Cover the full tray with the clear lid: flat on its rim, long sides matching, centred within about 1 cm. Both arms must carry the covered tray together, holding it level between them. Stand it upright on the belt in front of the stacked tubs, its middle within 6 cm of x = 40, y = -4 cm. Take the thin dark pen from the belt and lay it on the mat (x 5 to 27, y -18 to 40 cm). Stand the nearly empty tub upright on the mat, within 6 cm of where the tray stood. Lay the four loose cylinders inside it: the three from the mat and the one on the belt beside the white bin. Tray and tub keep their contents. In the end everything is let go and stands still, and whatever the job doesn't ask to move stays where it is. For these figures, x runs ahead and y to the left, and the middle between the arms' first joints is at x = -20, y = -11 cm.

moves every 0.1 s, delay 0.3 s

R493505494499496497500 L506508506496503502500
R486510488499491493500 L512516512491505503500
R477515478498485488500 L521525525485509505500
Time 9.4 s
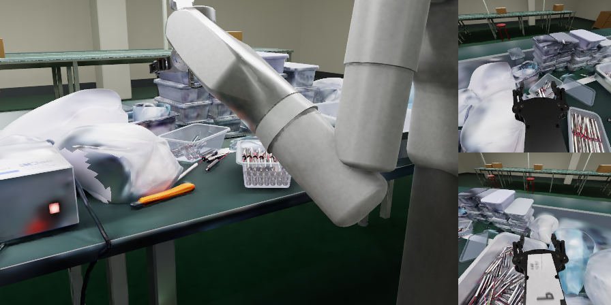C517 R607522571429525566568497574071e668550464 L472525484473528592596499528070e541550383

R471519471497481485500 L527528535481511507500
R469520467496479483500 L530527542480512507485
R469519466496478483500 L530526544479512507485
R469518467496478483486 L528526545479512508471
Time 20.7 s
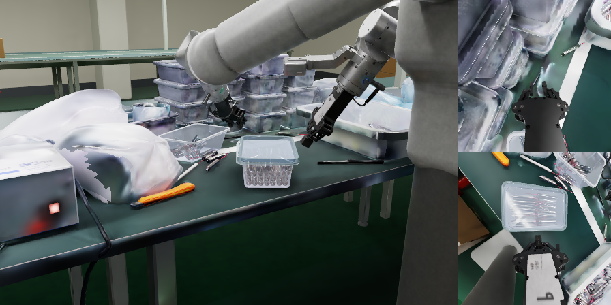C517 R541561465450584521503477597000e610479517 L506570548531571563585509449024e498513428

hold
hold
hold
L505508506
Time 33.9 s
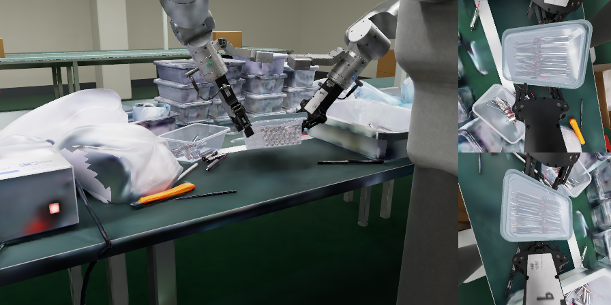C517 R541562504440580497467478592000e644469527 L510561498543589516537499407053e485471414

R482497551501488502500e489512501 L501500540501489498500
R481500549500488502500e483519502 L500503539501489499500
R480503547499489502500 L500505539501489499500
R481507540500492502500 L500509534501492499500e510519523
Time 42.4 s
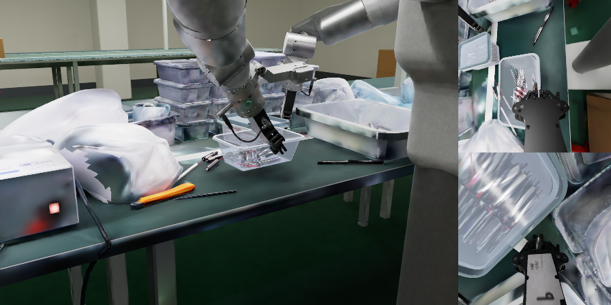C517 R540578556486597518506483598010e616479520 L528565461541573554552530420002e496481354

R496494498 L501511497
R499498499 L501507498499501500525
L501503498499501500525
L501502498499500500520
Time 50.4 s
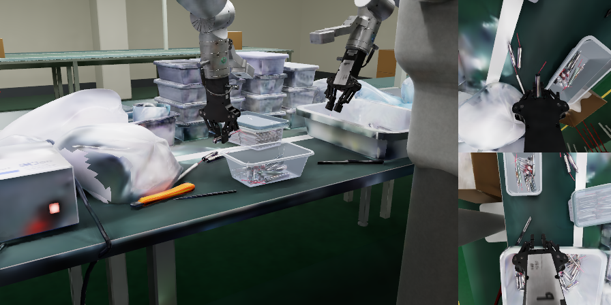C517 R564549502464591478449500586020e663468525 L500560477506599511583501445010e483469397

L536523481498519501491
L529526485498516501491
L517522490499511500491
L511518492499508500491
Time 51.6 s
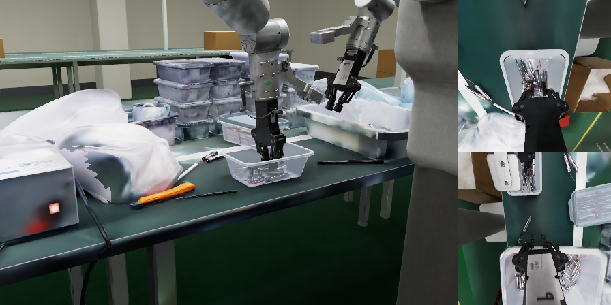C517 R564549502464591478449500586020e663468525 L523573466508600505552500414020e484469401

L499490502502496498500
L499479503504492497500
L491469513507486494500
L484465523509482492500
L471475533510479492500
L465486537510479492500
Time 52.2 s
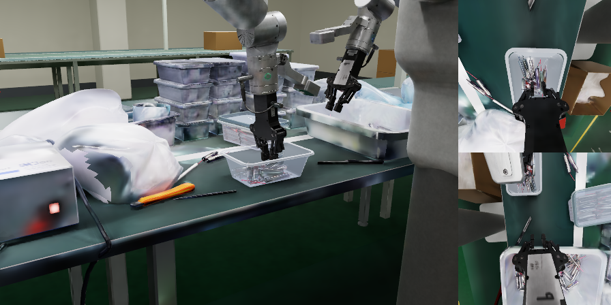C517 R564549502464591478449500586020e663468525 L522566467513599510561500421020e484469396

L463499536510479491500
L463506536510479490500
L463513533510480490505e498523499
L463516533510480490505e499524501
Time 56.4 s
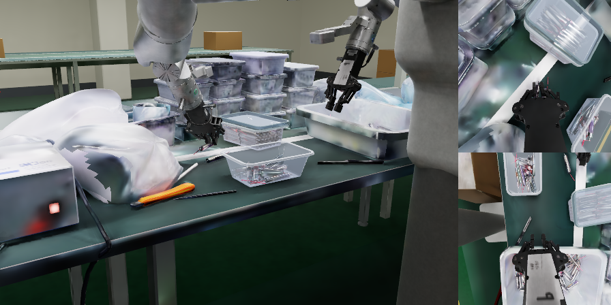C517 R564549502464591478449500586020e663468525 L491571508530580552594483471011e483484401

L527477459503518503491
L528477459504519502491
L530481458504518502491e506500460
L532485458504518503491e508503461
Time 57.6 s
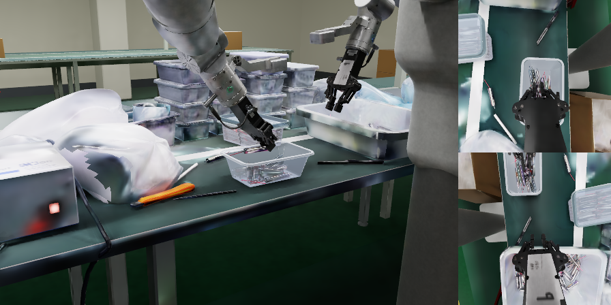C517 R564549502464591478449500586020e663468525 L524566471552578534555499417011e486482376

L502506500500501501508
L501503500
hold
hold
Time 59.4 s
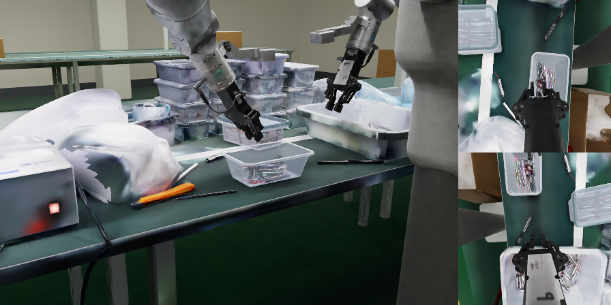C517 R564549502464591478449500586020e663468525 L507558480541585534567498426021e484480382

L473523524497493503500e498515526
L485520515498495502500
L493514509499497502500
L496510505499498501500
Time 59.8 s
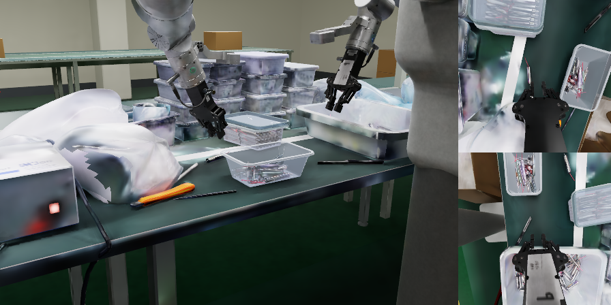C517 R564549502464591478449500586020e663468525 L492564491531588535576499435021e483481392

L499504502
hold
hold
hold
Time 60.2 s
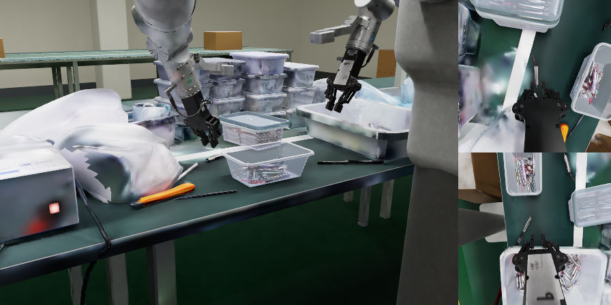C517 R564549502464591478449500586020e663468525 L490569494529589535578499437021e483484396

L504511506500499500500
L508524511500498500500
L510526509
L508521506
L505513504
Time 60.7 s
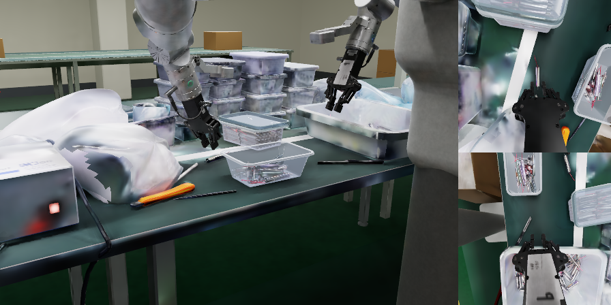C517 R564549502464591478449500586020e663468525 L491573496528589535579500439021e483485398

L503508502
L501504501500500500493
L500503500500500500493
L501502499500500500482
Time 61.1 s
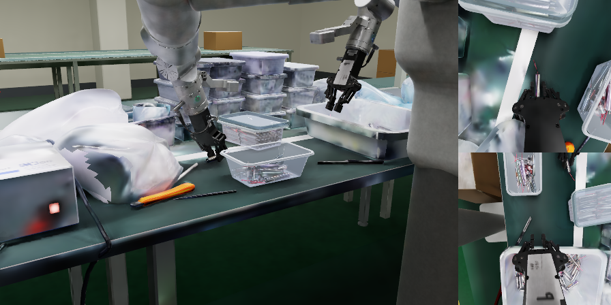C517 R564549502464591478449500586020e663468525 L494579498528589535579500439020e483488402

L501502499500500500486
L500501499500500500491
L500501499500500500491
L501495499500500500491
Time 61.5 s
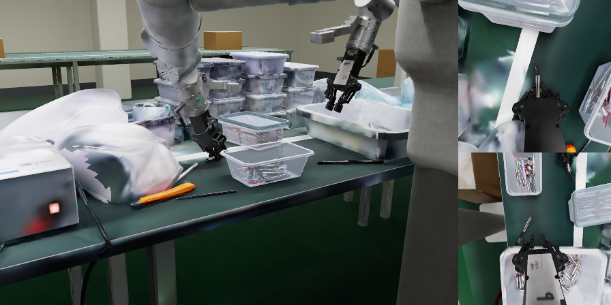C517 R564549502464591478449500586020e663468525 L493579498528589535579500439010e483488402

L500489499
L499482501
L498478502
L499484503
L499492502
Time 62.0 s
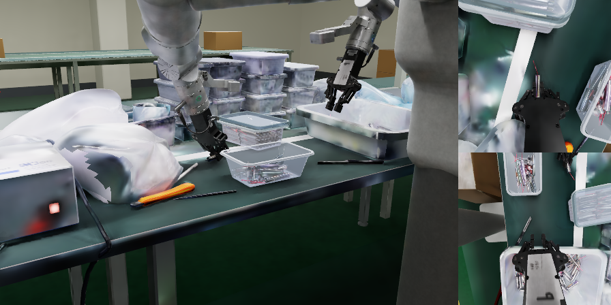C517 R564549502464591478449500586020e663468525 L494575497528590535579499439010e483487401

L499497501
L499498501
L499498501
L499498501
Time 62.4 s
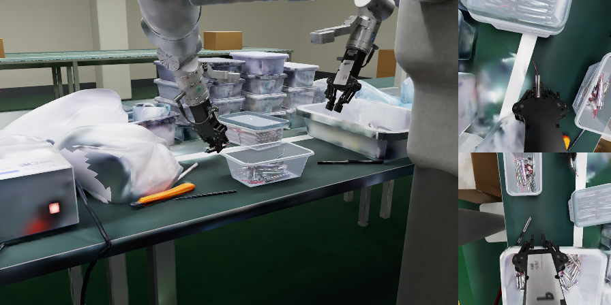C517 R564549502464591478449500586020e663468525 L494573498528589535579500439010e483486400

L499498501
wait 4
L507489493500503499491
L514479485501506499491
L525471472501510500491
L535466461501512499491
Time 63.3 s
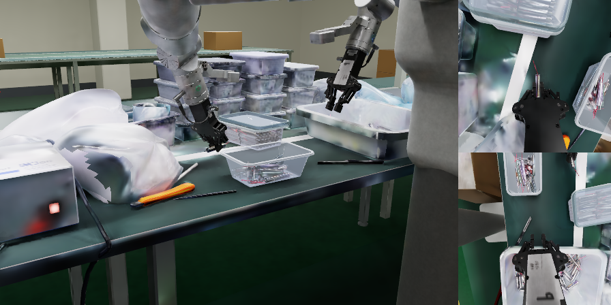C517 R564549502464591478449500586020e663468525 L495571497529589535578499437010e483485398

L543472454501513500491
L544481451501514501491
L540506458499513501491
L532527467498511502491e503511486
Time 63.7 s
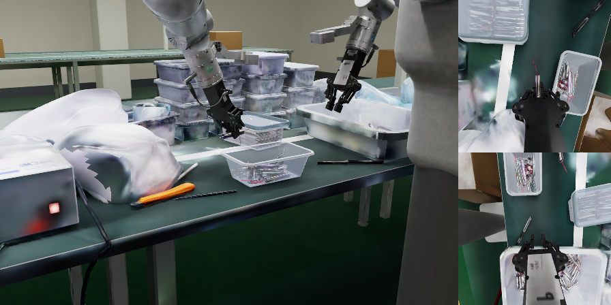C517 R564549502464591478449500586020e663468525 L508559483535588531567500426010e483482387

L521533479497508502491e501513498
L512528490498505501491
L505519497499504501514
L502515497499503500512
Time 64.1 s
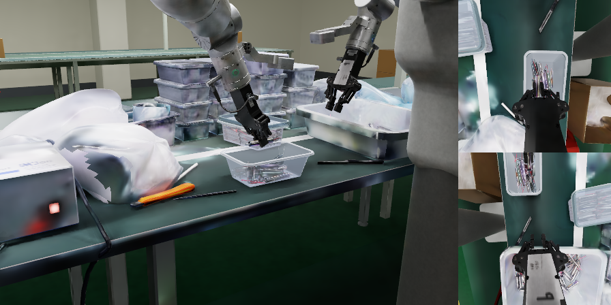C517 R564549502464591478449500586020e663468525 L521565470537590524555500416010e485483379

L501508499499501500509
L500505499
L500502499
L500502499
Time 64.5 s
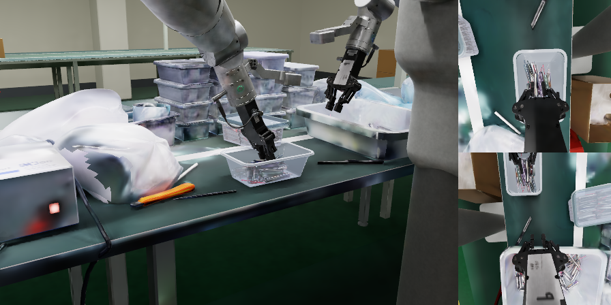C517 R564549502464591478449500586020e663468525 L522570469537590522552500414020e485485380

L501502499
L501502499
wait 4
L491494497500496500500
L482488494500492500500
L468478490500486500500
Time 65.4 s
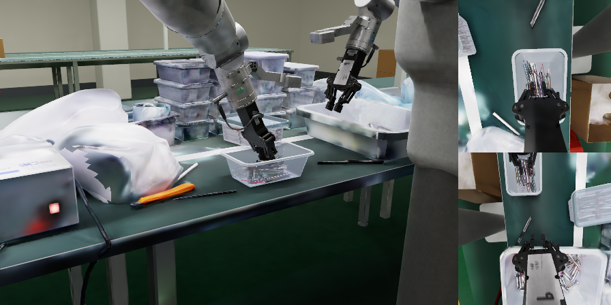C517 R564549502464591478449500586020e663468525 L522571469537590522552500414020e485484379

L460472488500482501500
L454468486501479501500
L454466486501479501500
L458470487501482501500
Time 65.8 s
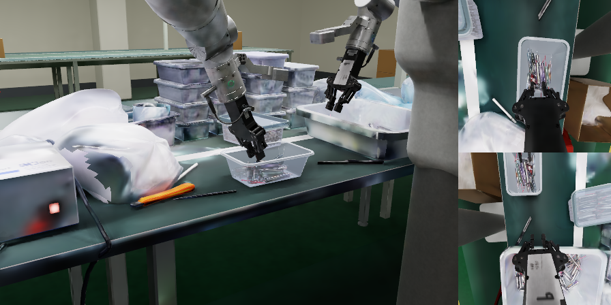C517 R564549502464591478449500586020e663468525 L511564465532591526566499425020e487483371

L465474490501485500500
L475482493501489500500
L481487496501492501500
L489491497501495500500
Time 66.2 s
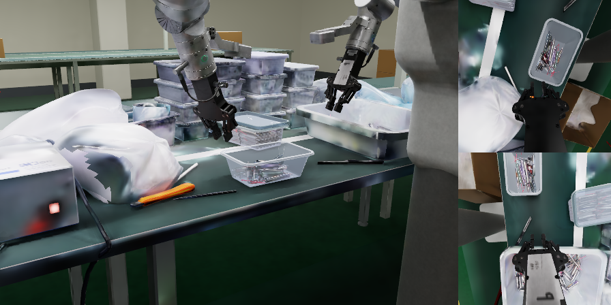C517 R564549502464591478449500586020e663468525 L495554459524591533583499444020e492481360

L492492498501496500500
L495495499
L498497500
L499498501
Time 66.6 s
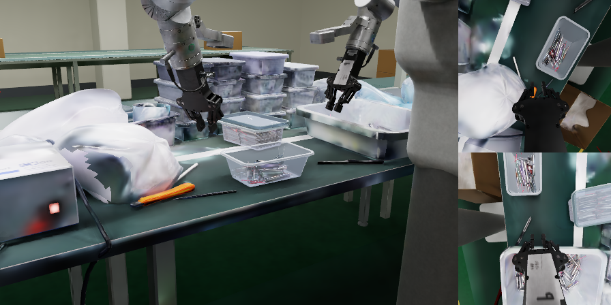C517 R564549502464591478449500586020e663468525 L490550457521591536587500451020e494481357

L500498501
L500498501
L500498501
hold
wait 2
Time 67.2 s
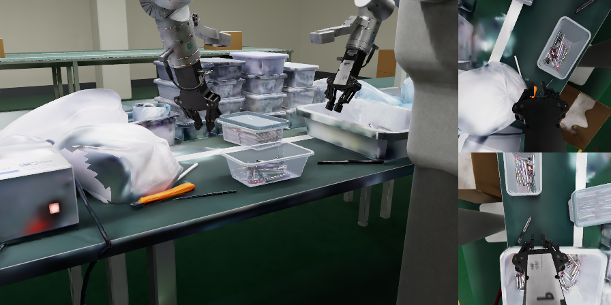C517 R564549502464591478449500586020e663468525 L489550457520591536588500452020e494481357

hold
hold
hold
hold
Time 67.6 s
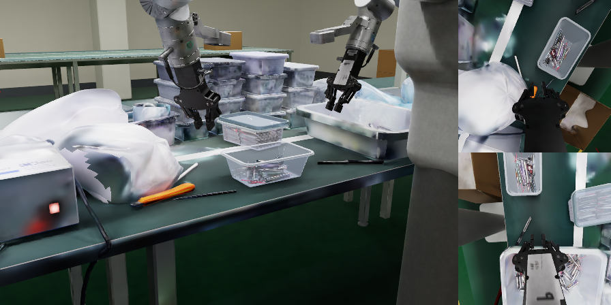C517 R564549502464591478449500586020e663468525 L489549457520591536588500452020e494481357

hold
hold
hold
hold
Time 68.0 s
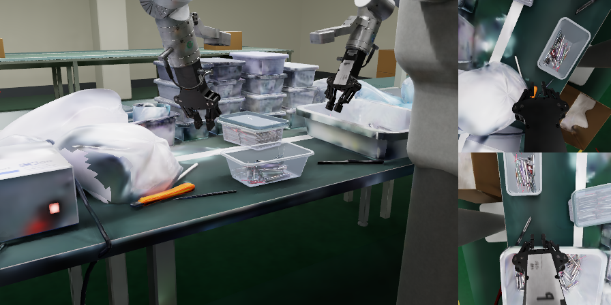C517 R564549502464591478449500586020e663468525 L489549457520591536588500452020e494481357

hold
hold
hold
hold
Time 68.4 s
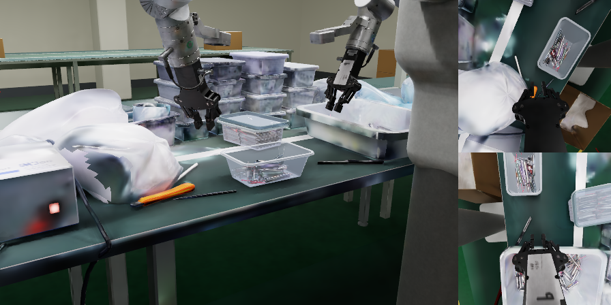C517 R564549502464591478449500586020e663468525 L489549457520591536588500452020e495481357

done
